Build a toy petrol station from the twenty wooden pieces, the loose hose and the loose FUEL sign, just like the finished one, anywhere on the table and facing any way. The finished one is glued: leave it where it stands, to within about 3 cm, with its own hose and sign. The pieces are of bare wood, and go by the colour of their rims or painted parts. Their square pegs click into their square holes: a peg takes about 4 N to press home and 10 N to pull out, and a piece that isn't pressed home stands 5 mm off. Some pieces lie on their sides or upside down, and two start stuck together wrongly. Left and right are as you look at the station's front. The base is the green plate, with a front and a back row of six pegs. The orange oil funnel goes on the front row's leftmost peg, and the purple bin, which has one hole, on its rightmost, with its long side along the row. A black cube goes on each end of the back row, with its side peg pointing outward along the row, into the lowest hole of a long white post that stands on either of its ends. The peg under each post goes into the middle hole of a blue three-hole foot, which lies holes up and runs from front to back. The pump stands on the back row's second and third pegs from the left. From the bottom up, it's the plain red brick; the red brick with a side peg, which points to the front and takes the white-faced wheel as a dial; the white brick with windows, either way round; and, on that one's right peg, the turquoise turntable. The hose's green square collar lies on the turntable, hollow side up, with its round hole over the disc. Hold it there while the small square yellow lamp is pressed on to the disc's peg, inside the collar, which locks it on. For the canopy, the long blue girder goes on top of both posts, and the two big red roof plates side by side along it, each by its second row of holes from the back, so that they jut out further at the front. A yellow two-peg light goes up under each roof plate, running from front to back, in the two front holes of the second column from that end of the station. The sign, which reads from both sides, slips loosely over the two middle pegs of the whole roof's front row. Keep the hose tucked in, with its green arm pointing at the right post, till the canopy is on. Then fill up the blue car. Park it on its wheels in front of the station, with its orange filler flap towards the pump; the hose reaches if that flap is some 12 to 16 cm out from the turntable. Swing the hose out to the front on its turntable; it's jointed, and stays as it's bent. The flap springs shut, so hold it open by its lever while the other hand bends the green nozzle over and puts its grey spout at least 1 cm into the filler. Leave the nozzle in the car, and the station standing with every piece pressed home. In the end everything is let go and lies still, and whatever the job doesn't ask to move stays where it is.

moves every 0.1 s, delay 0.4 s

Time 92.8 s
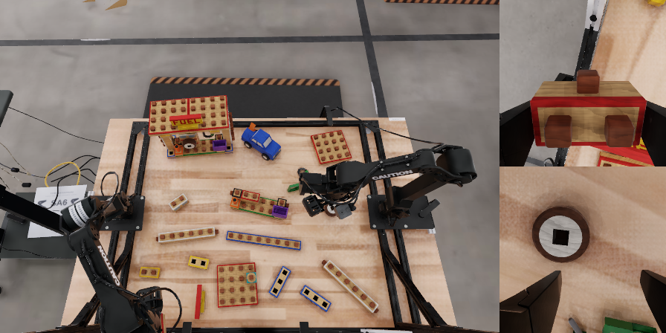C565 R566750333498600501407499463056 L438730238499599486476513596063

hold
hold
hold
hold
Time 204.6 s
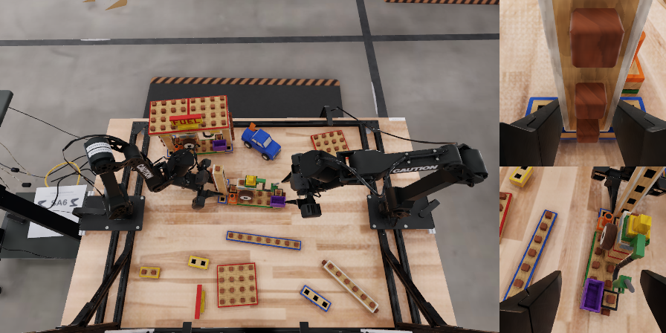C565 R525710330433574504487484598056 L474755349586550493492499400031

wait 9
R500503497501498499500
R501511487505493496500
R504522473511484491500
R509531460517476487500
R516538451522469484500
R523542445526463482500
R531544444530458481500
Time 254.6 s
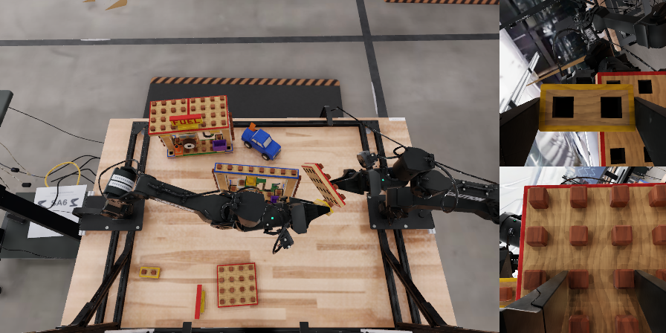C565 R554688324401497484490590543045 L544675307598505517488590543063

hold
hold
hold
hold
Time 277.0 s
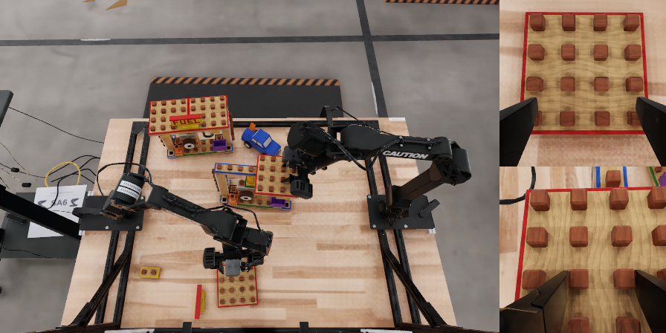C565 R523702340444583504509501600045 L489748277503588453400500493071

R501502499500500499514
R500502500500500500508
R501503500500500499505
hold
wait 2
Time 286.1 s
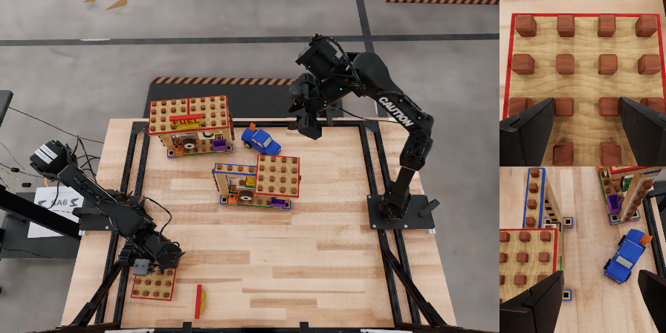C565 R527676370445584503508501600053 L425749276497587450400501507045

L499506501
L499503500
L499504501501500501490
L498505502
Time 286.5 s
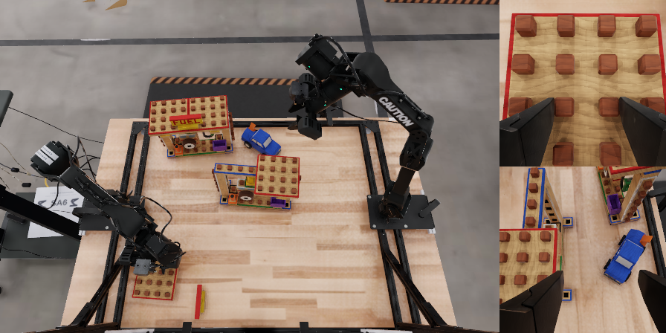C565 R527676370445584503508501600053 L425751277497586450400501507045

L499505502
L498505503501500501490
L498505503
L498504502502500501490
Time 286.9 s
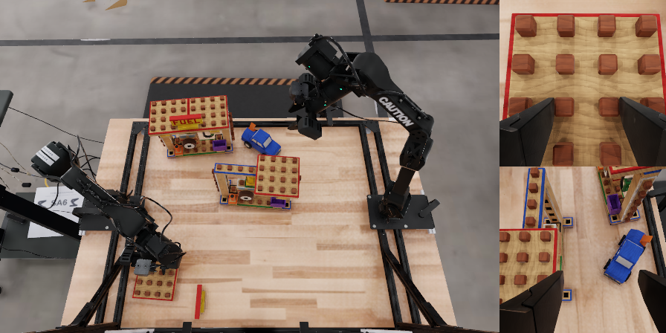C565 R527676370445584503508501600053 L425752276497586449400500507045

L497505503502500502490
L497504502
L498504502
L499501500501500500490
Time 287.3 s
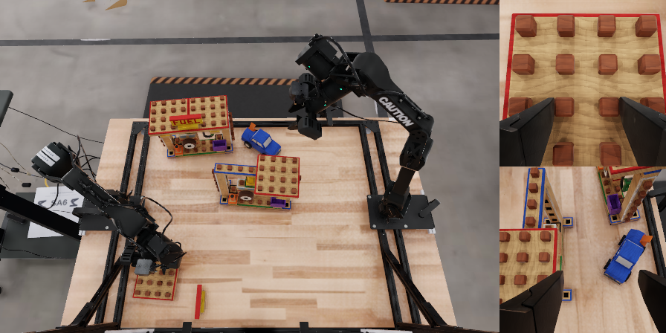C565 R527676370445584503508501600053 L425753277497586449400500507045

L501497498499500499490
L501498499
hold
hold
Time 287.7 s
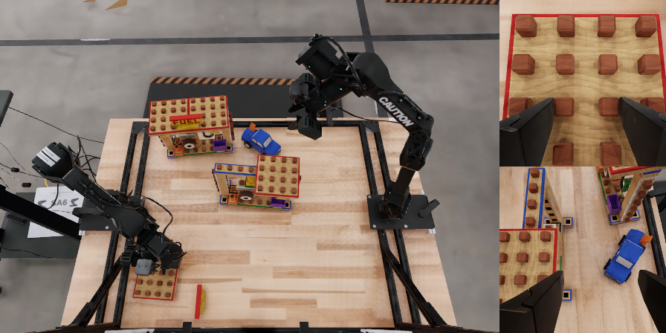C565 R527676370445584503508501600053 L425753276496586449400500507045

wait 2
L508480510500492500490
L518459520500484500490
L523447524500480500490
L522448524500480500490
L523447524499480500490
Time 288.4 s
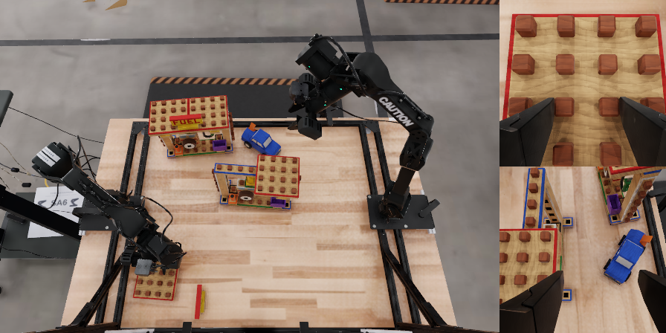C565 R527676370445584503508501600053 L427750277499586449400501504045

L522448524500480500490
L523447525500480500490
L523447525500480500490
L523447525499480500490
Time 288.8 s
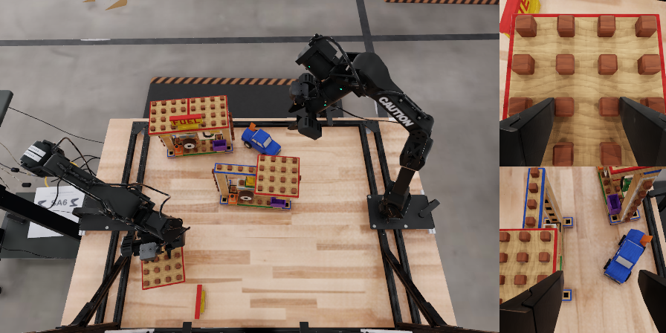C565 R527676370445584503508501600053 L434732286511586451402500479045

L522448524500481499490
L513469514500488500490
L505489504500496500490
hold
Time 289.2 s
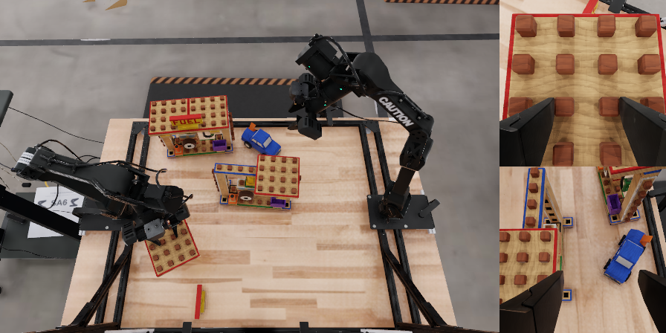C565 R527676370445584503508501600053 L444708298526586457414500450045

hold
hold
L510497506500495500490
L535491523500481500490
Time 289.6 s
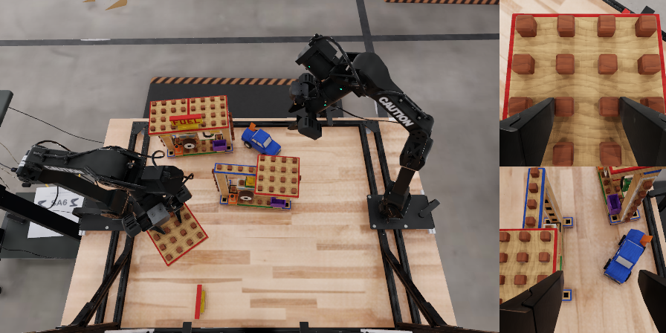C565 R527676370445584503508501600053 L448701302530587460420500440045

L563485549500465500490
L578483573500453500490
L575486588499450500490
L559491586499457499490
L535496561499471499490
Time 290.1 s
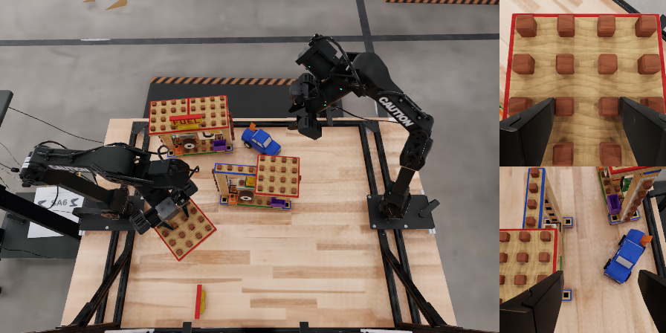C565 R527676370445584503508501600053 L460698311538586468436500423045

L514499526500488499490
L503499505
hold
hold
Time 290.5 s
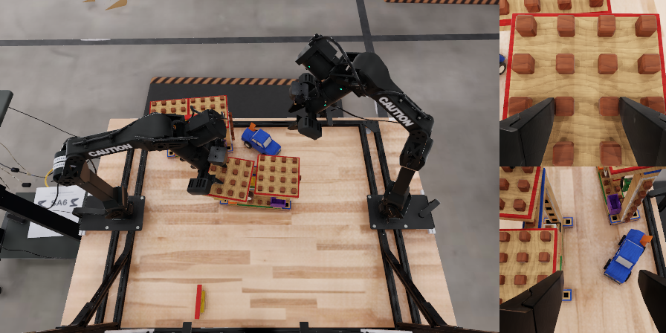C565 R527676370445584503508501600053 L483695343550587495490500401045

hold
L500502499
L499504500500501499490
L499506500
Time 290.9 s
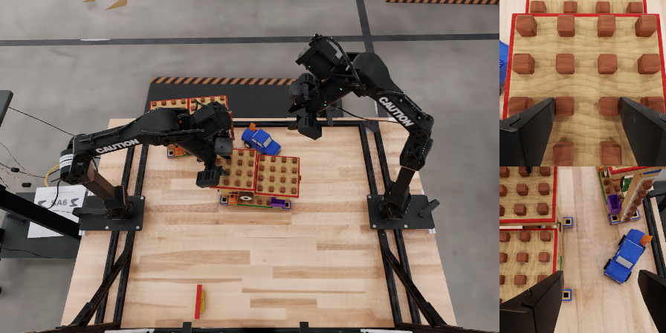C565 R527676370445584503508501600053 L484695344550586496492500400045

L500506500
L500506500
L500508500
L500510500500500501490
L500511500500500502490
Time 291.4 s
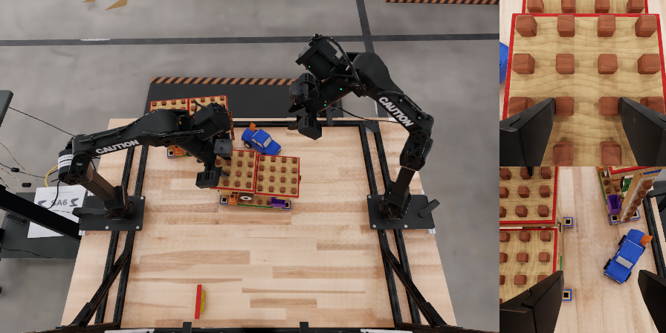C565 R527676370445584503508501600053 L484696344551586495491500400045

L499508501
L499509501499499503490
L499512500498500504490
L499513500499500505490
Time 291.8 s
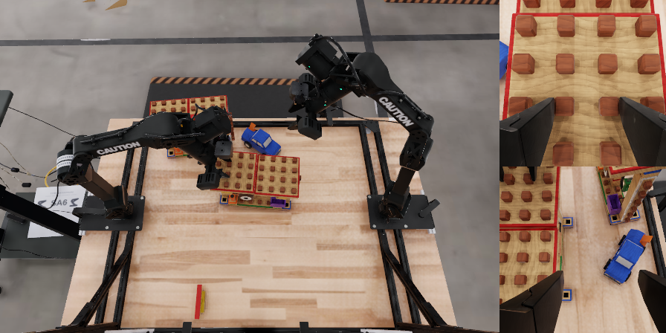C565 R527676370445584503508501600053 L484699344550586495491500400045

L498514500499500505490
L498513500499500505490
L498513500499500505490
L498512500499499505490
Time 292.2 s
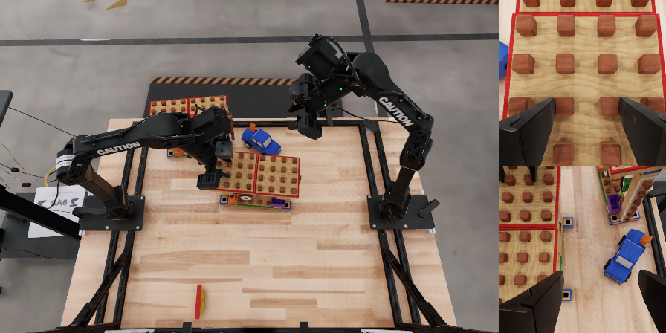C565 R527676370445584503508501600053 L484699344551586494491499400045

L498511500499499504490
L498510500499500504490
L500500500500500500490
L500500500
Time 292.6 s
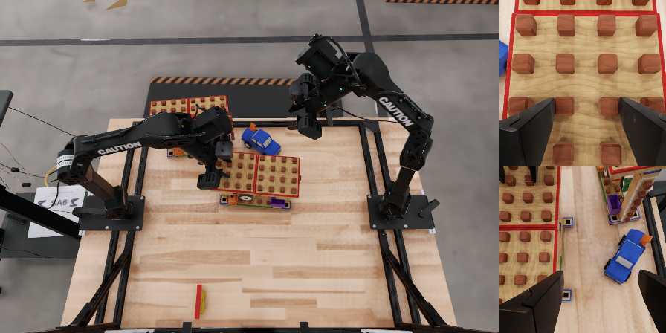C565 R527676370445584503508501600053 L484700344550587494491499400045

L499499499
L498502500
L499503500
L500503500
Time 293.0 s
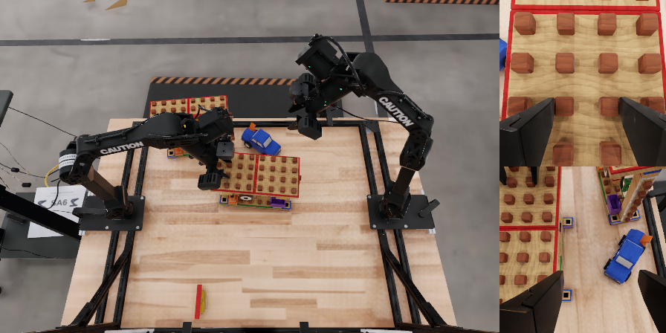C565 R527676370445584503508501600053 L484701344548587494491498400046

L499503500
L499502500
L500502500500500500490
L500502500500500500514
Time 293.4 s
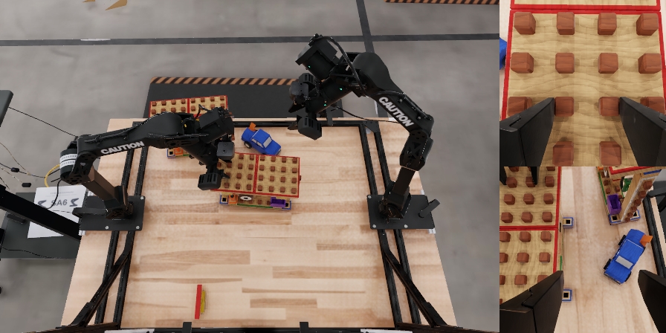C565 R527676370445584503508501600053 L484701344548588494491498400046

L499502500500500500508
L500502500500500501506
hold
hold
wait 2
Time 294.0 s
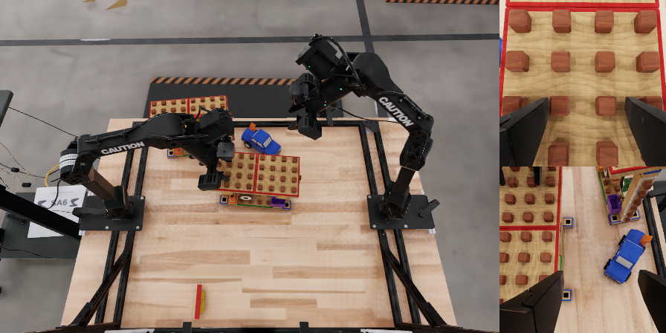C565 R527676370445584503508501600053 L484701344547588494491498400054

L493488502
L487476502
L485466482500508499500
L487462461500517498500
L487462450500521498500
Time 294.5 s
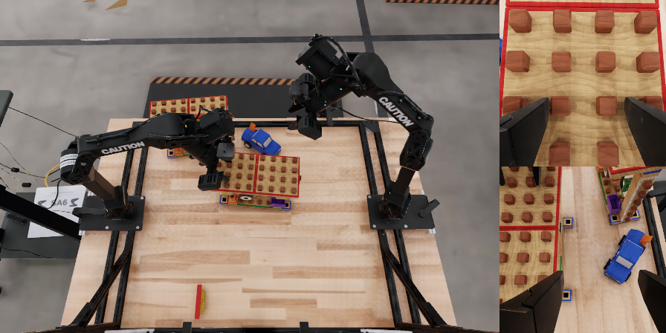C565 R527676370445584503508501600053 L484701344547588493491497400053

L487462451500520498500
L492476471500512499500
L497491490500504499500
hold
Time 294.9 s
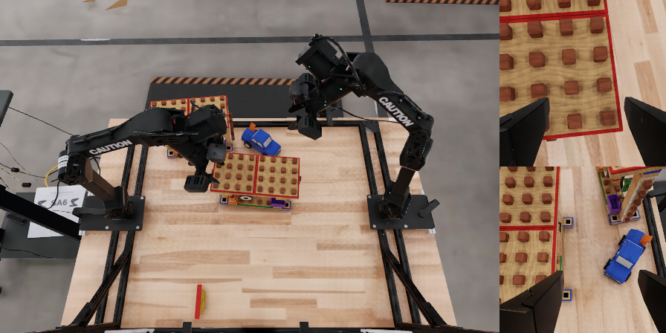C565 R527676370445584503508501600053 L478689335545588487478497403053

hold
L500498500
L500498500
hold
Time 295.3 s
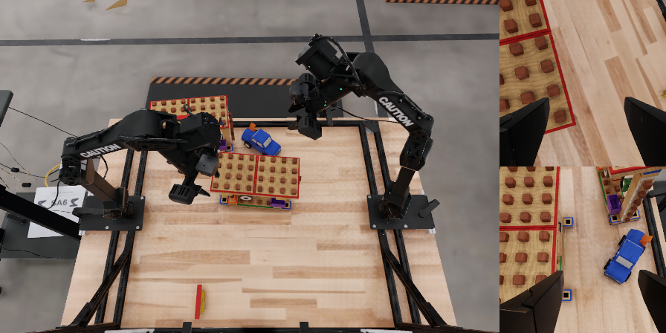C565 R527676370445584503508501600053 L476682325543588481464497407053

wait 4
L502504496500503500500
L509515484501509500500
L516531467501518501500
L518546451501526501500
L514559438501533501500
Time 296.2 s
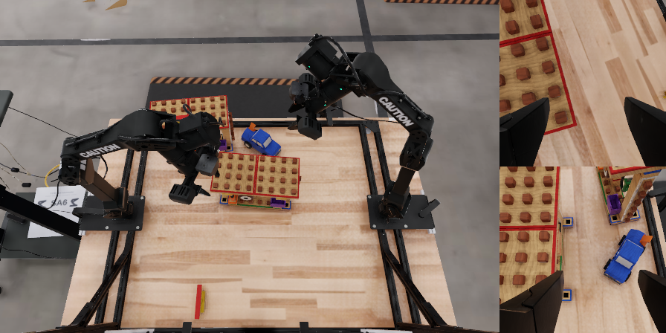C565 R527676370445584503508501600053 L476682325544588480464497407053

L505569428501537500500
L491575423500539499500
L477577424499539499500
L465574431499538499500
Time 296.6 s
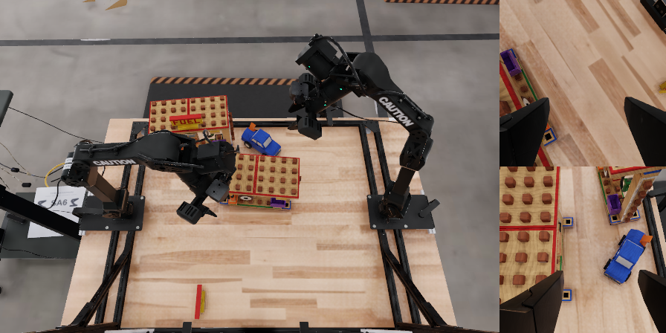C565 R527676370445584503508501600053 L483698307535588469435498424053

L457566442499535499500
L456555455499530499500
L462541470499522499500
L476525484499513500500
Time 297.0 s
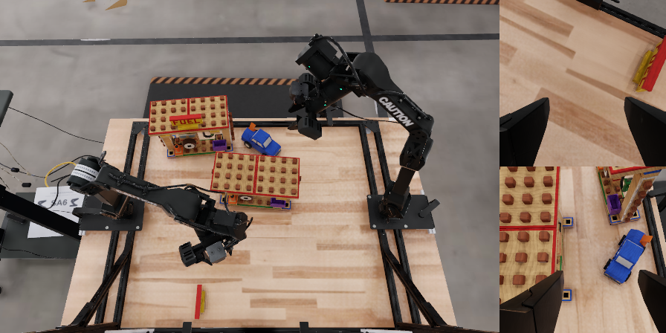C565 R527676370445584503508501600053 L476728277514588454405499468053

L490510494499505500500
L498502499
hold
hold
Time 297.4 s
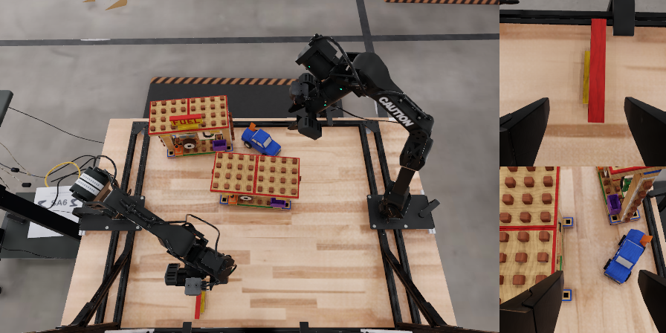C565 R527676370445584503508501600053 L461745263500587450400500500053

hold
hold
hold
L500505497500500500487
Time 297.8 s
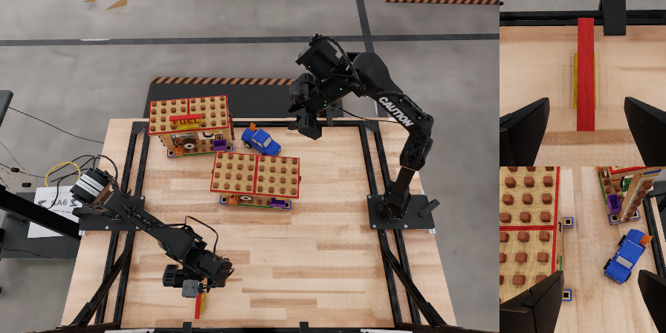C565 R527676370445584503508501600053 L461746263499587450400500501053

L500510494500500500487
L500513492500500500491
L500514492
L501514493
L500510494
L500509494
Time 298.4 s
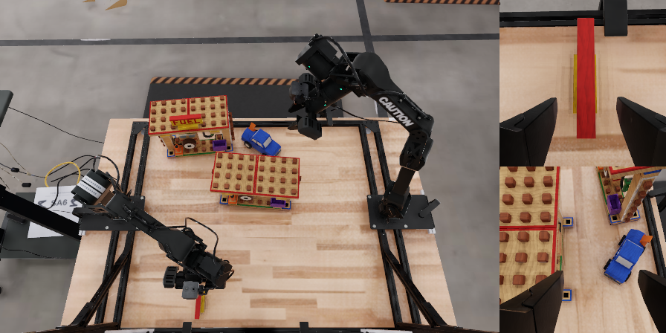C565 R527676370445584503508501600053 L461748261499586450400500502041

L500512494
L501513493
L500513492
L500513492
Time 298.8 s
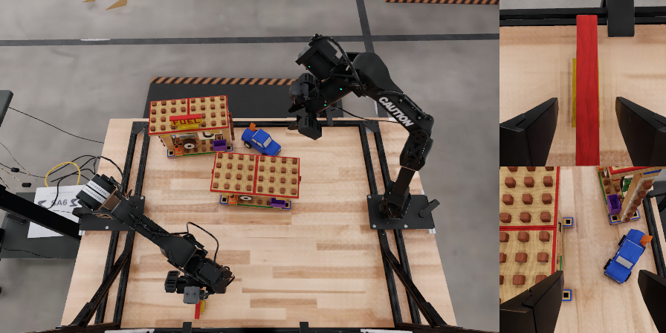C565 R527676370445584503508501600053 L461753258499586450400500502040

L501510494
L500505498500500500470
L500501500500500500470
L500500500500500500481
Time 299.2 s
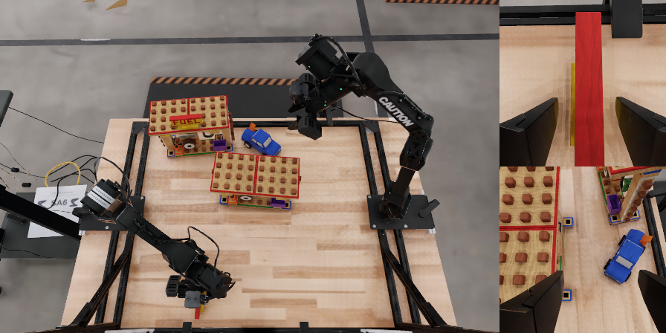C565 R527676370445584503508501600053 L461759255499586450400500502040

L500500500500500500487
L500500500500500500487
L500500500500500500487
L500482500
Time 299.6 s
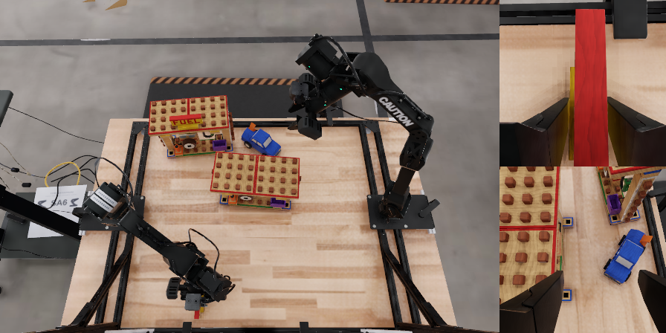C565 R527676370445584503508501600053 L461760255499587450400500502024

L500465500
L501449500500492500490
L500442500500484500490
L500438500500480500490
L500439501499480500490
L501439501499480500490
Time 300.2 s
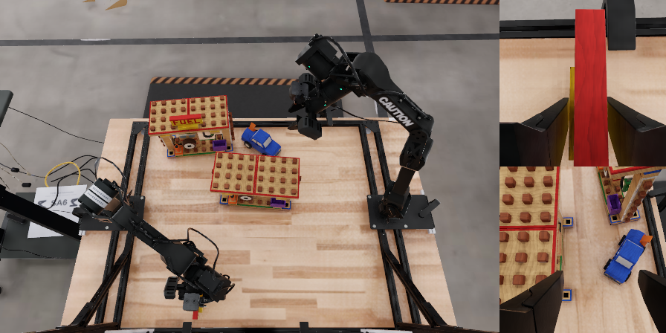C565 R527676370445584503508501600053 L461749255500587450400500499024

L501439500499480500490
L500463501500488500490
L499488501500496500490
L500501500
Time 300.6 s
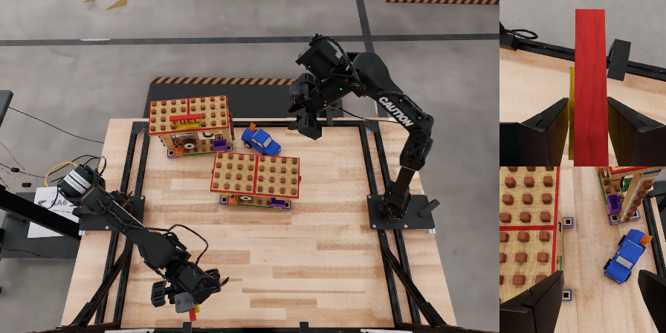C565 R527676370445584503508501600053 L461724255515587452404500471024

hold
hold
hold
hold
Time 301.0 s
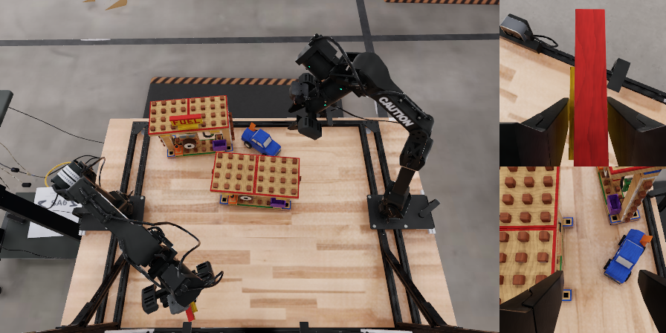C565 R527676370445584503508501600053 L461715255520587454408500461024

L506498504500497500490
L521493515500491500490
L541487531500482500490
L557481549501474500490
L564477566501468500490
L564475581500464500490
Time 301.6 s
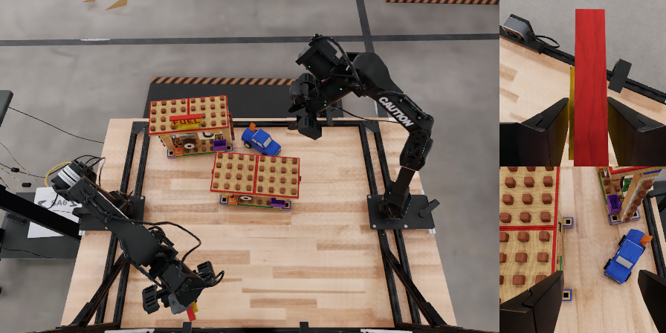C565 R527676370445584503508501600053 L464713257522586455410500457024

L558475593499462500490
L548475598499462500490
L535477595499465500490
L523480585500470499490
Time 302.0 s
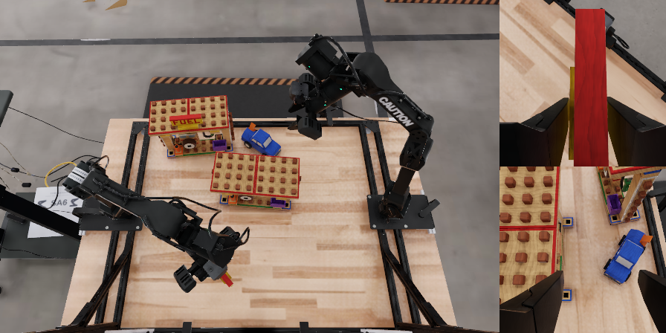C565 R527676370445584503508501600053 L488705282538587468435501424024

L512485567500477499490
L505492541500486500490
L501497516500495500490
L500500502
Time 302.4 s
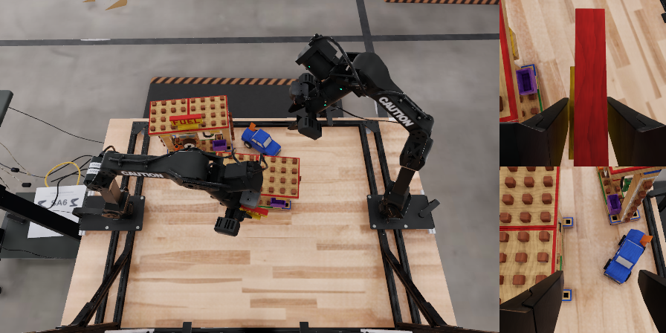C565 R527676370445584503508501600053 L503696320549586489479500402024

hold
hold
hold
hold
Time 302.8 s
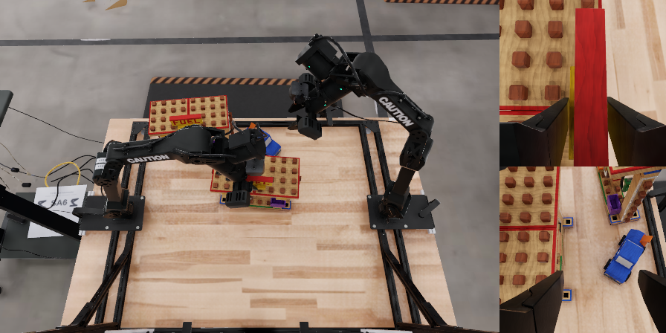C565 R527676370445584503508501600053 L504694330550586496491500400024

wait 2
L500503500
L500506500
L500506500
L500503500
L500504500
L500504500
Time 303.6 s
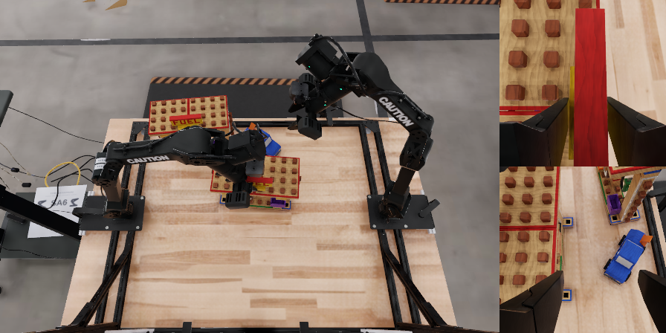C565 R527676370445584503508501600053 L504695330550586496491500400024

L500503500
L500503500
L500503500
L500504500
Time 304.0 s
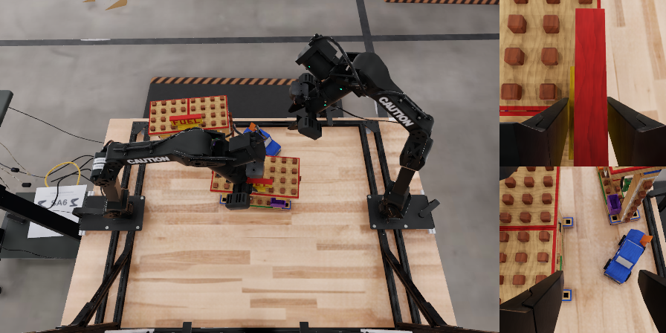C565 R527676370445584503508501600053 L504697330550586496491500400024

L500502500
L500502500
L500502501
L500504500
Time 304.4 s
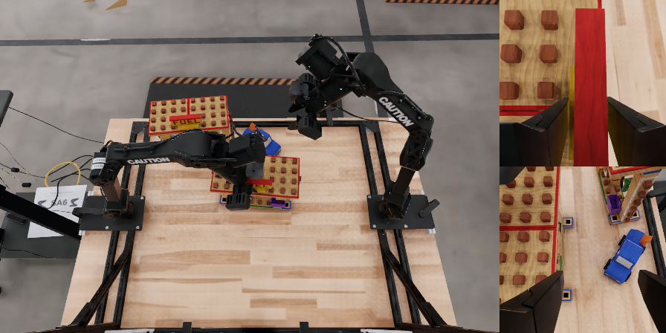C565 R527676370445584503508501600053 L504698330550586496491500400024

L500504501
L500503500
L500503500
L500503500
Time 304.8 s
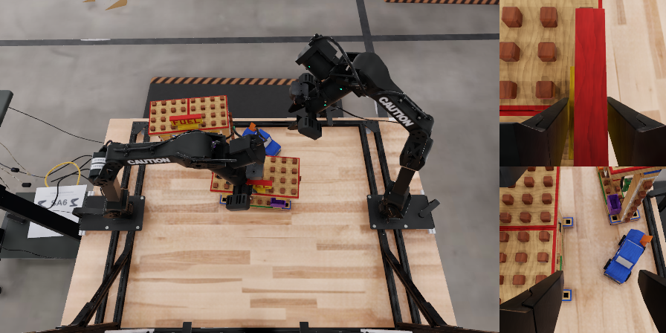C565 R527676370445584503508501600053 L504699330550586496491500400024

L500504500
L500502500
hold
hold
